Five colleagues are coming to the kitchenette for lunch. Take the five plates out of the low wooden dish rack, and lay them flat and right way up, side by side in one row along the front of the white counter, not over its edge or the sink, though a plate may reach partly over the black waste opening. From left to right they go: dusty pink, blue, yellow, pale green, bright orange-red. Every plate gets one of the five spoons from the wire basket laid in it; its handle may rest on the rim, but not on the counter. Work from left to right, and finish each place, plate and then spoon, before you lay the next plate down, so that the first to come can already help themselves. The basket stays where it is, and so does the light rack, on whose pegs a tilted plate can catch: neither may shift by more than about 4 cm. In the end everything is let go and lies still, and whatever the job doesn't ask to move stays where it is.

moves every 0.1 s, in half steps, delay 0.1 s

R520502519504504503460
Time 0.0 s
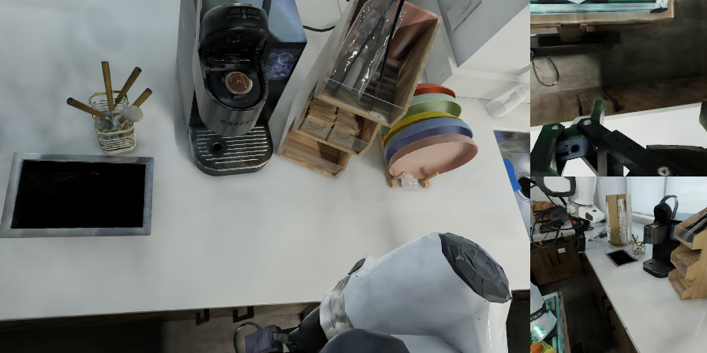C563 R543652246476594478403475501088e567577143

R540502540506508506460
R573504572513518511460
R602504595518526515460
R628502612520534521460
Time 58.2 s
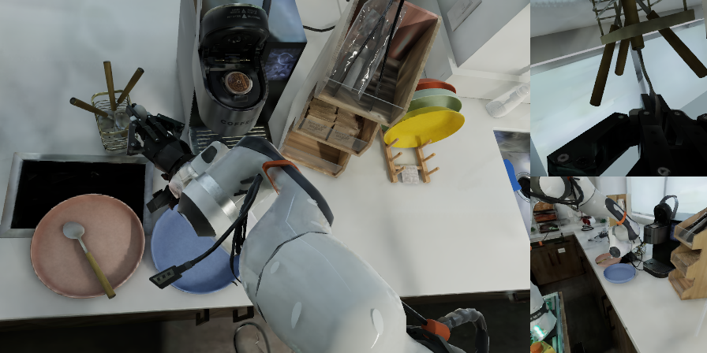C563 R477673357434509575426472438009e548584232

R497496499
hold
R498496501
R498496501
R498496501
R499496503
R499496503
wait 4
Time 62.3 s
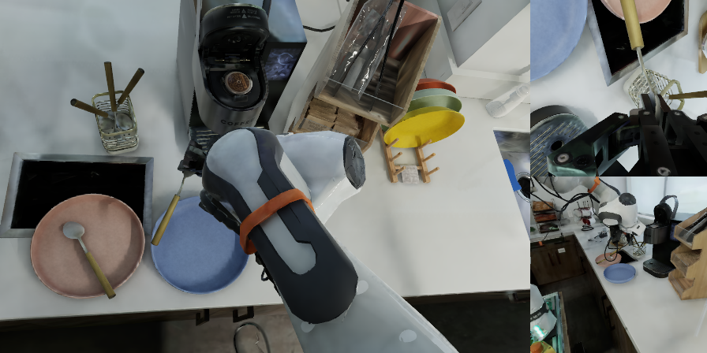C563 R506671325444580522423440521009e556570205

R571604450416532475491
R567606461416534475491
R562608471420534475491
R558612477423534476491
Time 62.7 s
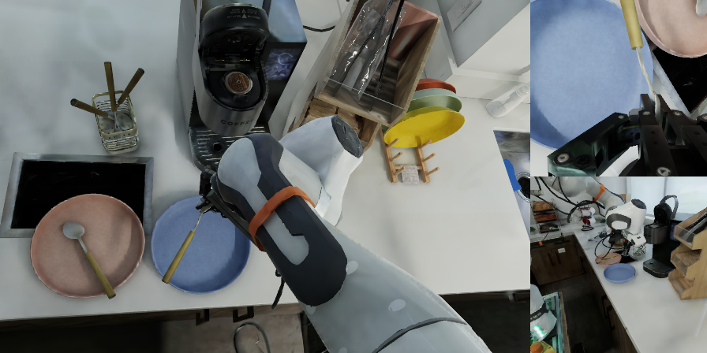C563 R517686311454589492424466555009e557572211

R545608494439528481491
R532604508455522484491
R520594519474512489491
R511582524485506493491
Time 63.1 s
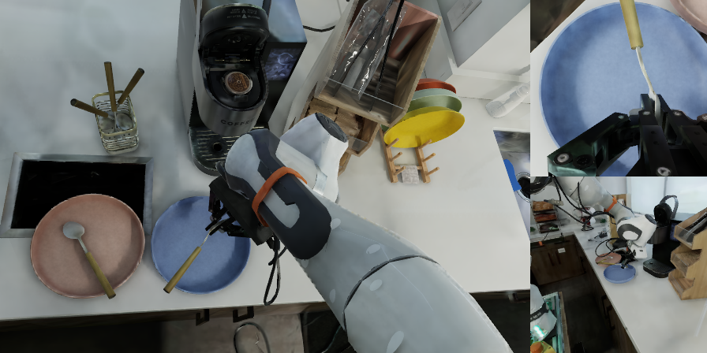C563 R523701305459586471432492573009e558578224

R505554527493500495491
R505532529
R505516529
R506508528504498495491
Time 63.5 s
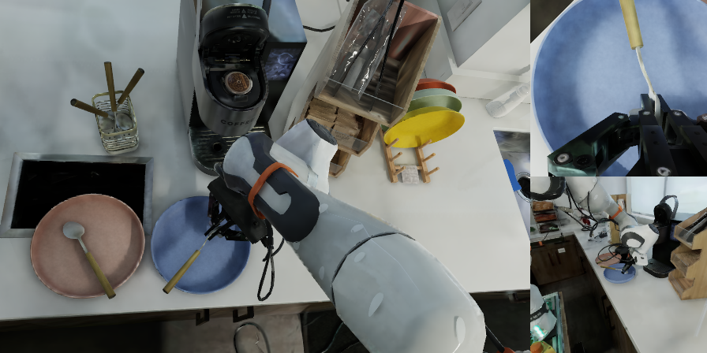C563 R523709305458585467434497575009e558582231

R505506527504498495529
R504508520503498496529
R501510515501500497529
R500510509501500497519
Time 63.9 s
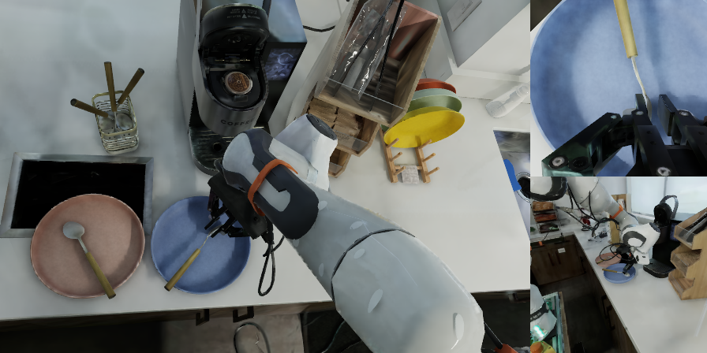C563 R524709308460586468433497574023e558583231

R500508504500500500510
hold
hold
hold
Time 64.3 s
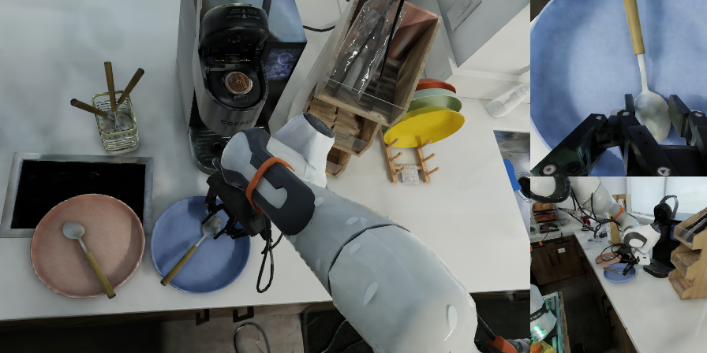C563 R524710308461586467433498574038e558584233

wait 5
R501498497
R500498496
R500498496
R498498496
R498498496
R500498496
R500498496
R498498496
R500498496
R498498496
R499498498
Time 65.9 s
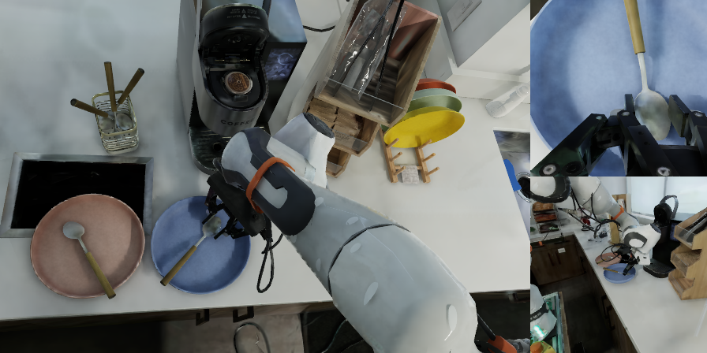C563 R524710308461586467433497574038e558584233

hold
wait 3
R500480500
R500462500
R502434499
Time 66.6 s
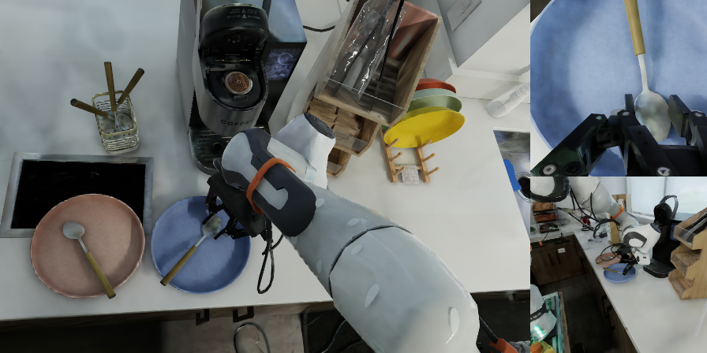C563 R524709309460586468433496574038e558583231

R504414495500502500500
R534394500507508501500
R563382507513514502500
R603384514518522504481
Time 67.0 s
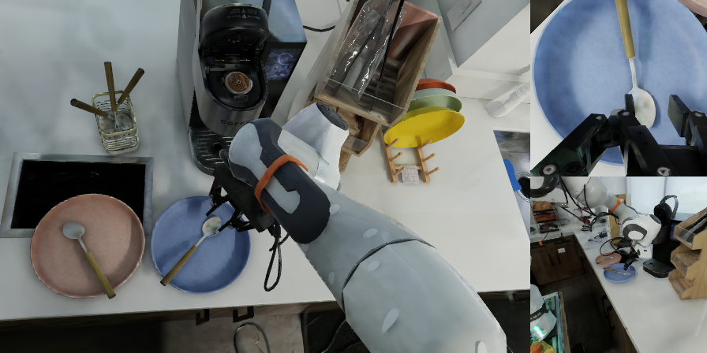C563 R527697312460588475435492575038e559578224

R632392521523524505481
R653408526527524508484
R659424532529524507494
R659438541528526505500
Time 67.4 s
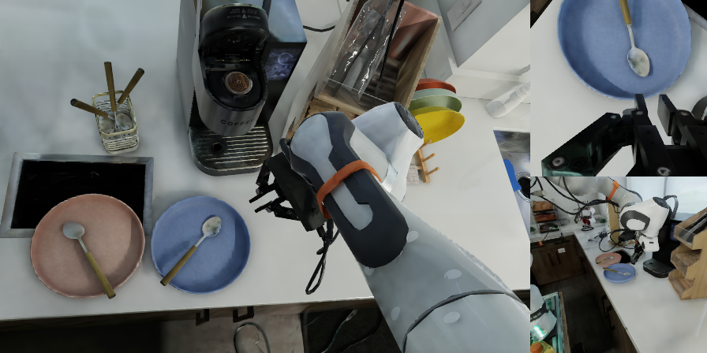C563 R546682316456589491444480580019e563573215

R657448549530526504500
R655452554529526503500
R657454558529526503500
R659452566530526500500
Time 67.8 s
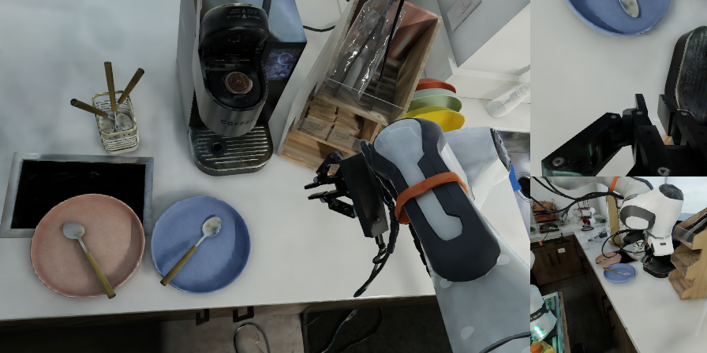C563 R575672324454587515459464584019e567571209

R660450572529526498500
R661452578528528496500
R662456584528528496500
R666464591527528495500
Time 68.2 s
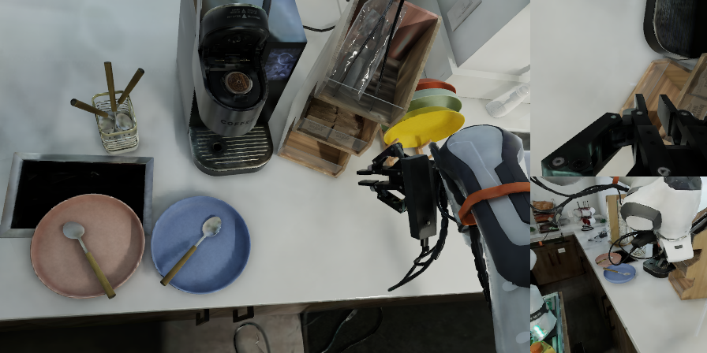C563 R596664330458584534470452582019e570572208

R668470595527528492500
R668476602526528490500
R668478606526528488500
R665484617527528487500
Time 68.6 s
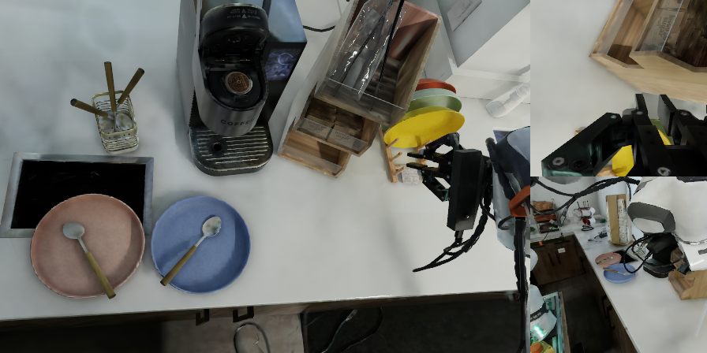C563 R621657340469578554482440578019e574574212

R664488625528528485500
R648506633528526485500
R631520640525524484500
R592538630520518487500
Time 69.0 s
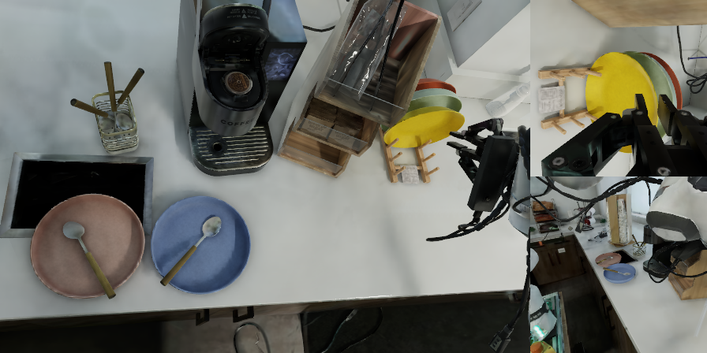C563 R644653354485570570490429570019e579579221

R559550620515512490500
R529542591510506492500
R515528565507500496500
R509514545
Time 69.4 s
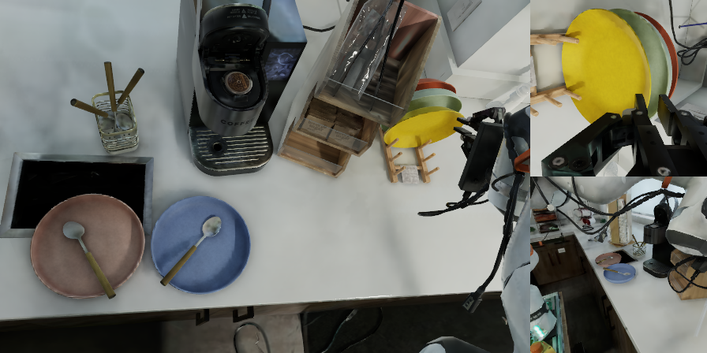C563 R653658367495566575492424565019e583587231

R505506534
R504506528
R503510526
R501512522
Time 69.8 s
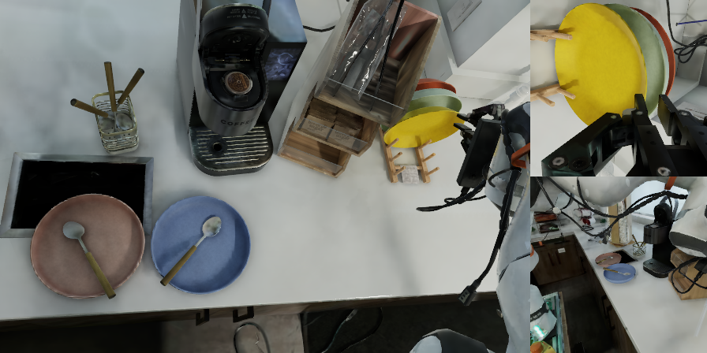C563 R654658369496564576491424564019e584589233

R501510518
R500506512
R497500504
R497496499
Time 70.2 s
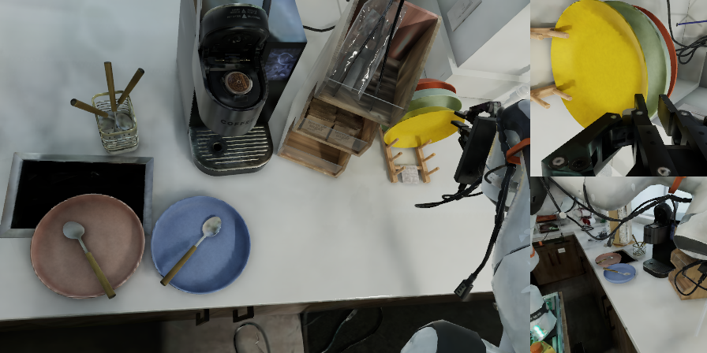C563 R654660371495564576491424564019e585591235

R495494496
R495496496
R494498494
R494500494
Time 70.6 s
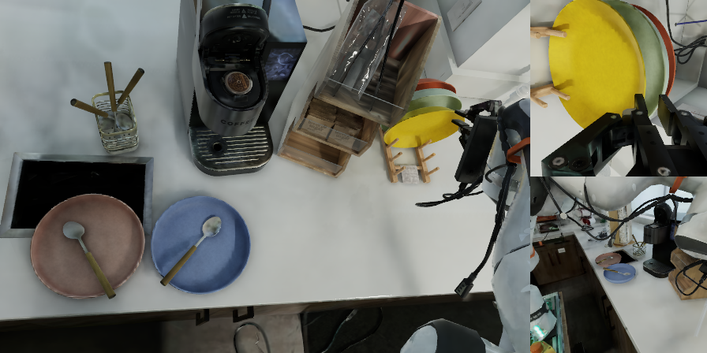C563 R655659372495564577491423563019e585591235

R494498494
R497498495
R497498495
R497498495
R497498495
R497498495
R497500495
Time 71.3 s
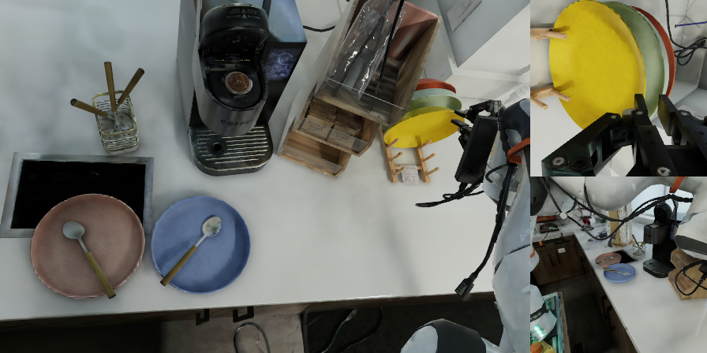C563 R654659372494564577491423563019e585591235

R497500495
R499502494
R497502495
R498502496
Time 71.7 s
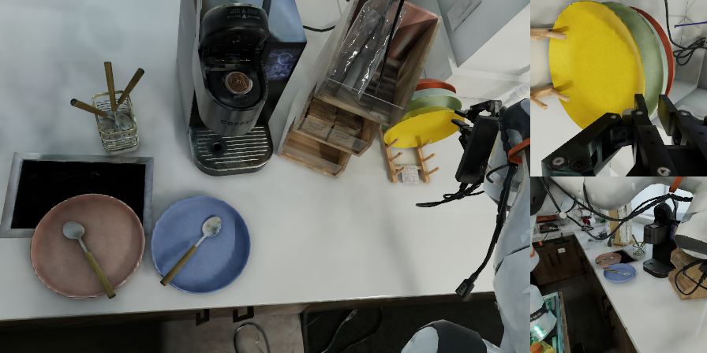C563 R654659371494564577491423563019e585591235

hold
hold
hold
hold
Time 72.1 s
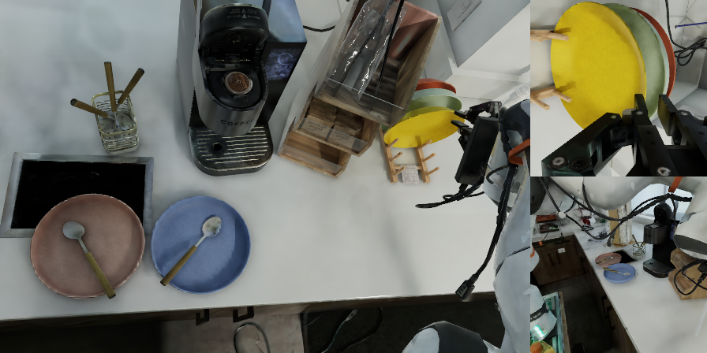C563 R654659371494564576491423564019e585591235

R499512514
R499522528
R498534542497500499500
R500542555
R504544562
R509540561
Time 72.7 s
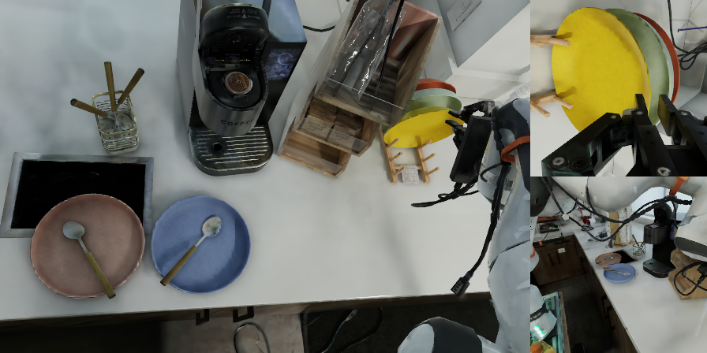C563 R652663374493565576490424564019e585593237

R513536561
R514532559
R515524549
R515516540502506499500
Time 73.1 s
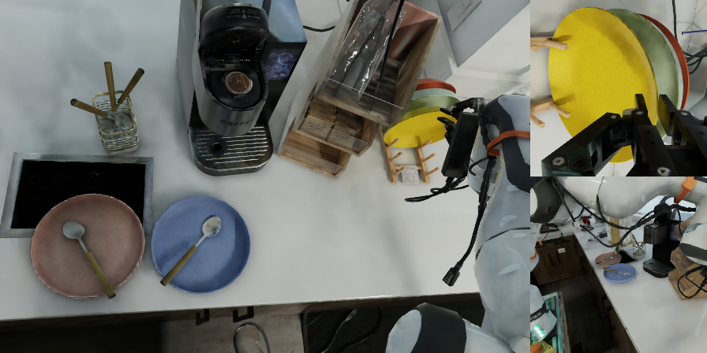C563 R651667378492565575489424565019e586596240

R514510533502506499500
R514506529502506499500
R513504527502506499500
R513506527502506499500
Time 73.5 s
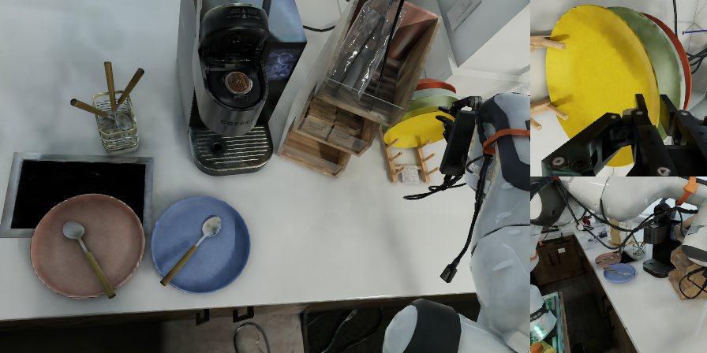C563 R652668379492565575490424565019e586599242

R512506523
R512504518
R508502511501504497481
R505498504499502498481
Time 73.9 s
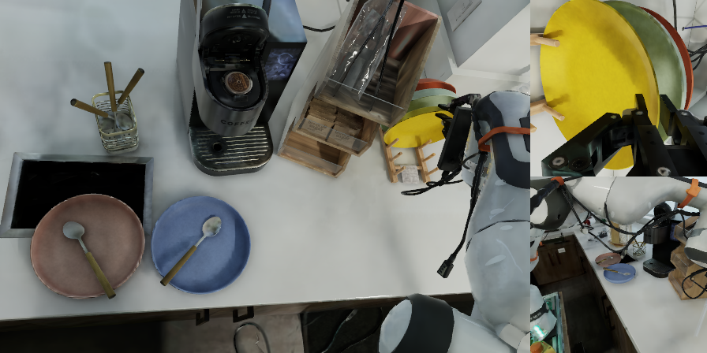C563 R653669382494565576491424564018e587601243

R502496499500500500484
R500496496500500500493
R501500493
R501500493
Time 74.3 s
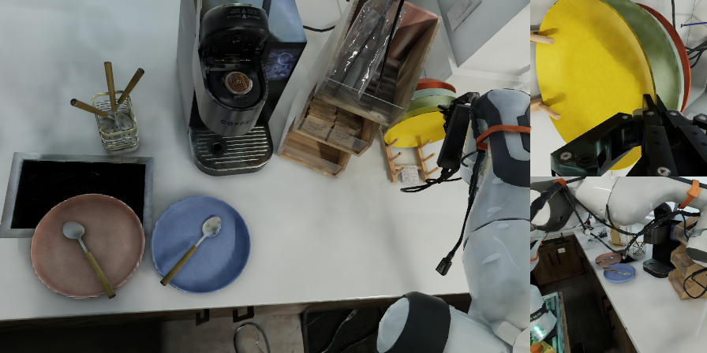C563 R653668383495565576491424564003e587602244

R501500493
R499500494
R499500494
R499500494
R499500494
R499500494
R497500495
R497500495
R497500495
R497500495
R497500495
R497500495
R498500496
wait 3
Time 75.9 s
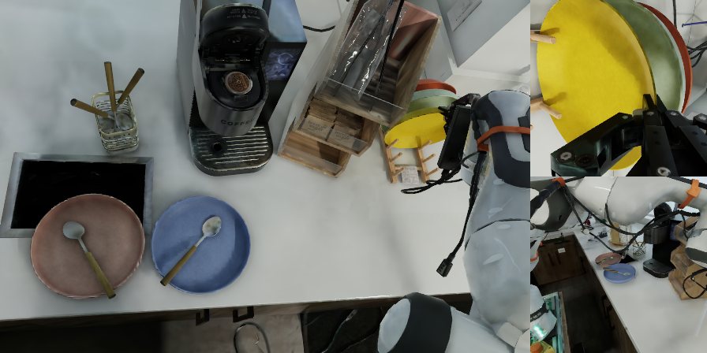C563 R653669382495565576492424564003e587601244

hold
R500494488507498501497
R501488477514498501497
R503478471517500502497
R503468471516500500497
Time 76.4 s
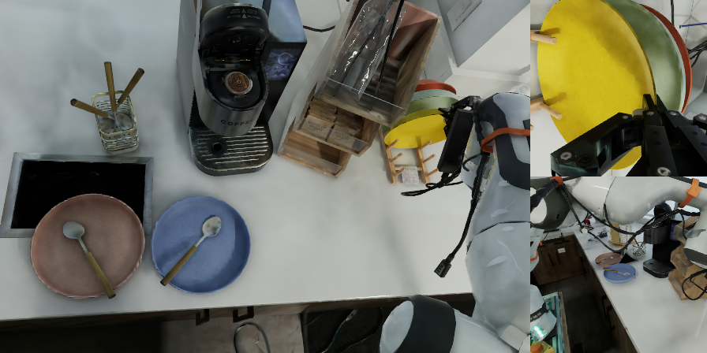C563 R654668380494562578491422561003e587599242

R501452481512502500497
R497438490507502501497
R496422497505502502497
R496412497
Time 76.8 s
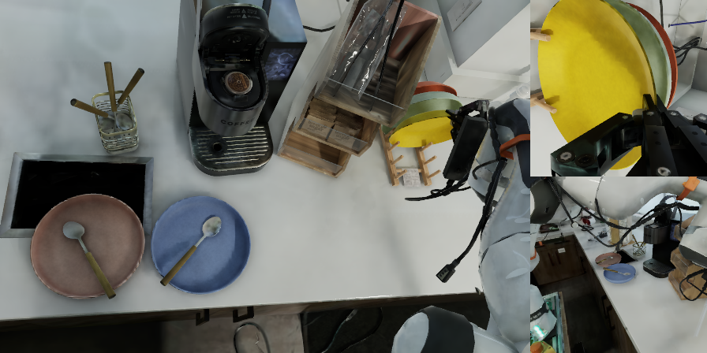C563 R654663377494559581490419558003e587595239

R498416492
R497422486
R496450489
R493474492
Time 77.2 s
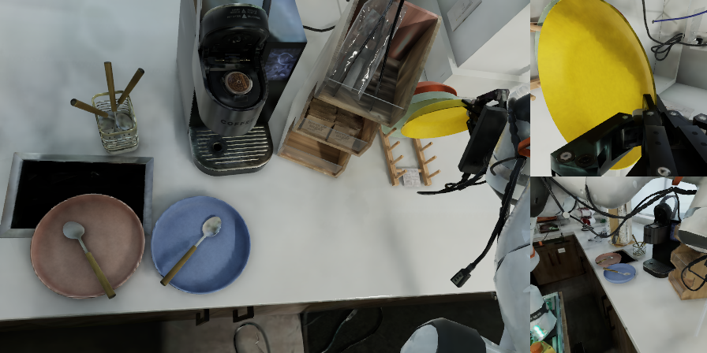C563 R655650376495557582490418556003e585591235

R492492498
R492502502
R493502504
R494498506
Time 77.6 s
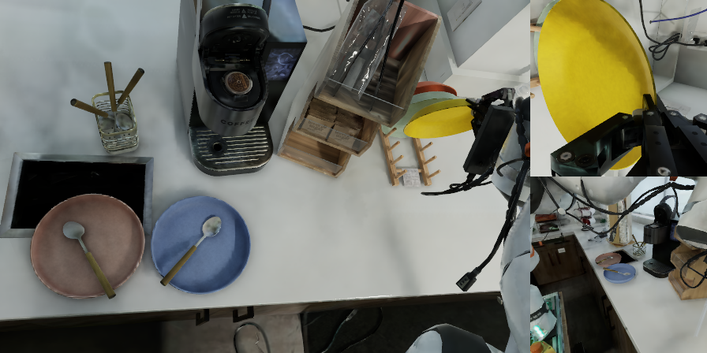C563 R655649375495557582491418557003e585590234

R497496506
R498494505
R501494506
R503494505
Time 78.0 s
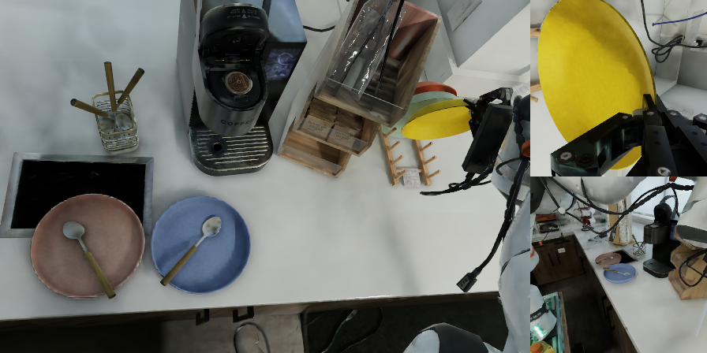C563 R653649375494558581492419558003e584590234

R503494505
R503498505
R503500505
R502502504
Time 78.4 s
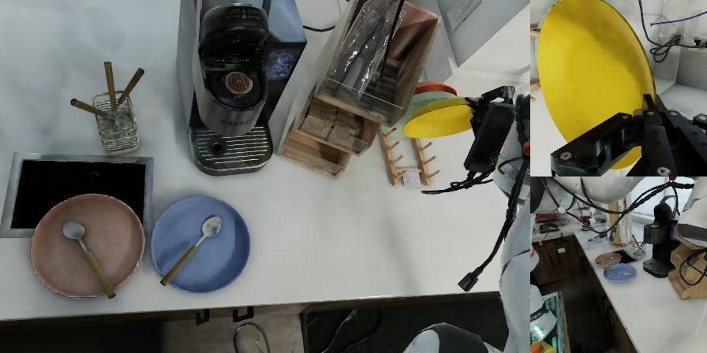C563 R654648375494558581492419558003e584590234

R504504503
R504504503
R504504503
R504504503
R504504503
R504502503
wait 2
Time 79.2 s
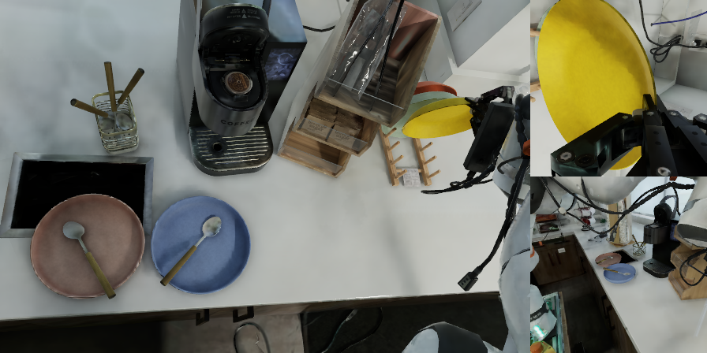C563 R654648375494558581492419558003e584590234

hold
hold
hold
R502492474
R505482447
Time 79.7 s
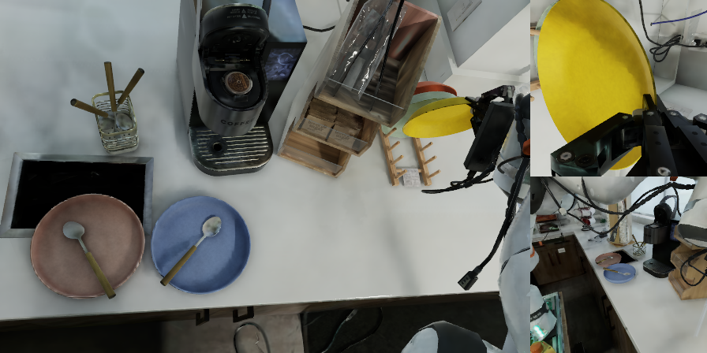C563 R654648376494558581492419558003e584590234

R498480405487506514497
R484480367475512530497
R454496354460518544497
R427514355451522552497
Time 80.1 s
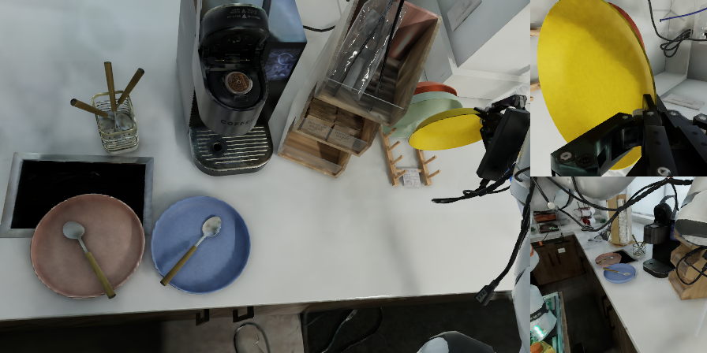C563 R657647366493564577500423564003e584587231

R402538371443526554497
R387554386440528553497
R380566402438530550497
R379572409437530548497
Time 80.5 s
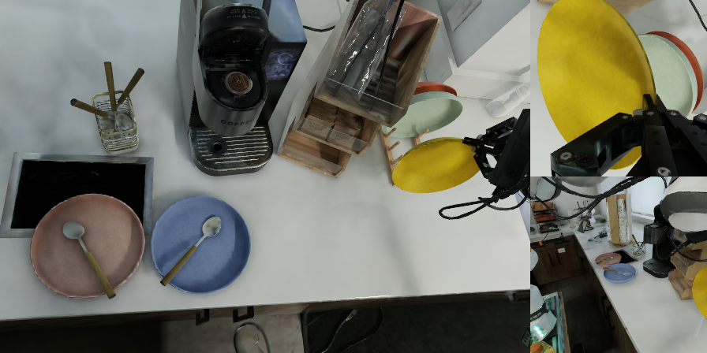C563 R647652349482581556527449582003e581581224

R379574413435532544497
R380574418435534540497
R382576421435538536497
R382578426433538532497
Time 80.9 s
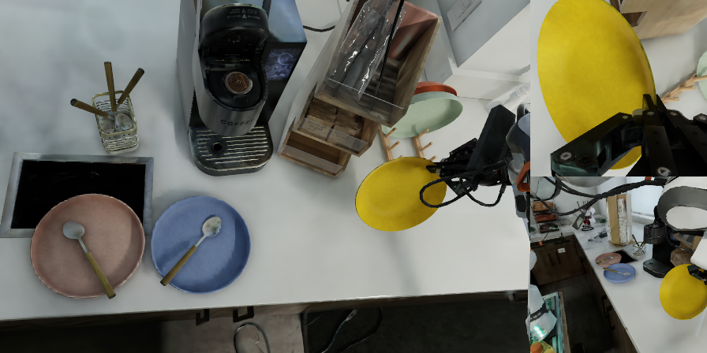C563 R631664337469590530548488587003e578581225

R384584426434540529497
R387586427433542528497
R390588428434546525497
R392590427436546524497
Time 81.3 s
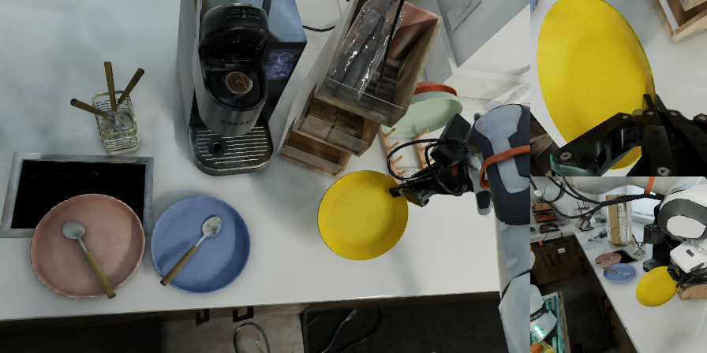C563 R613678324457590502566530568003e576583229

R396598427437548523497
R400604429440548524497
R419604444452544520497
R433600461462538518497e508528532
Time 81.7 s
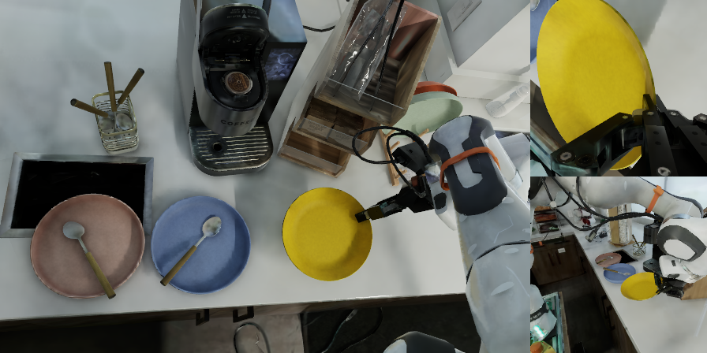C563 R601692314448584485575553541003e575586233

R454580479478528514497e509524525
R465562494491518512497
R473546505501512511497
R477540512507508508497
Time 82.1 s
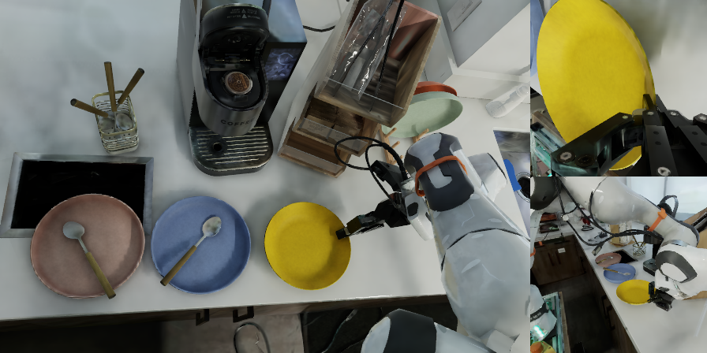C563 R597706309443579478576561522003e575591239

R481526515508506507497
R482514517510504506497
R483506519510504506497
R483502519512504505497
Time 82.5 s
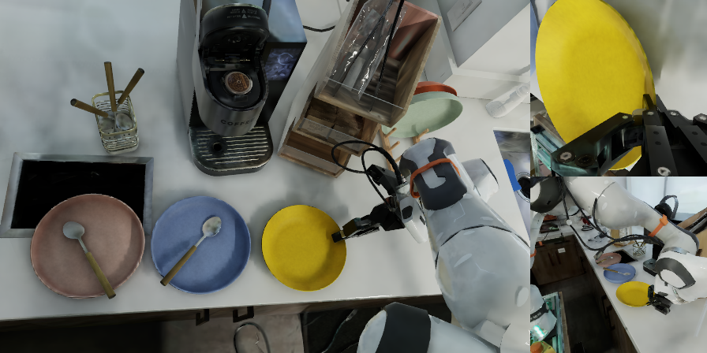C563 R596710308442578478576562520003e576593240

R483502519512504505497
R483502519511504503497
R485502510509502504497
R489502504506500503497
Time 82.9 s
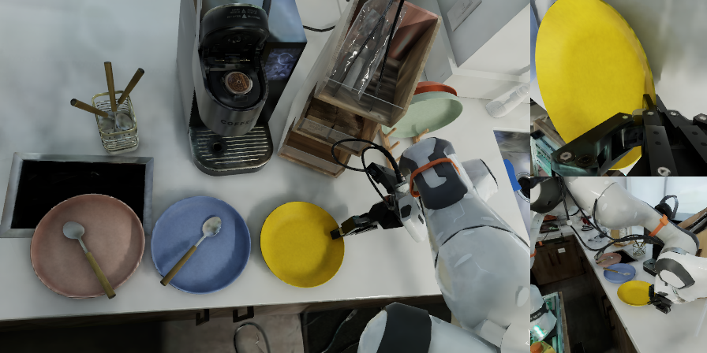C563 R595710311441578481575562521003e576593240

R495500498504500503524
R498498496503500501524
R499496498502500499522
R499494498502500499513
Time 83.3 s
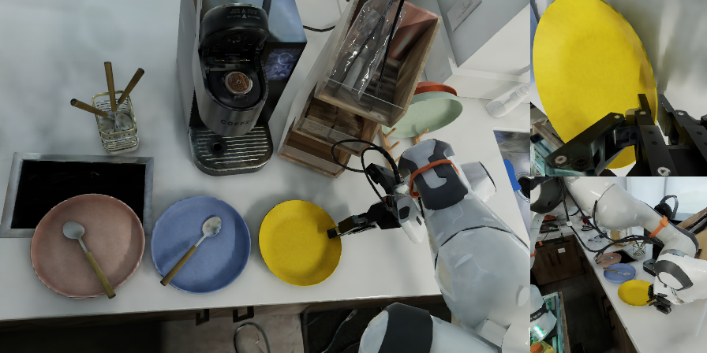C563 R595711311440578482575563522023e576593240

R497492499
R499494498
R499496498
hold
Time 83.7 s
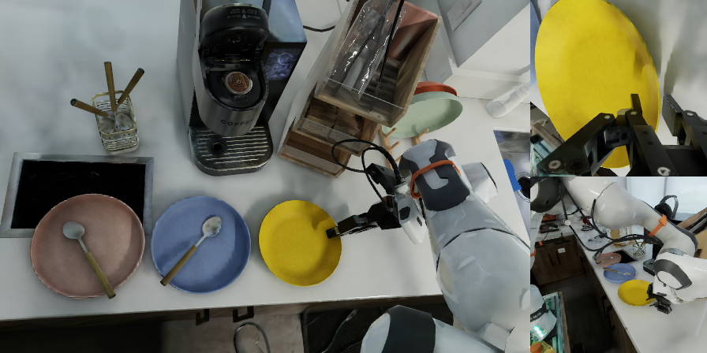C563 R594710311440578483575563522027e576592240

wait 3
R510490501
R521476505
R532458508
R542442511
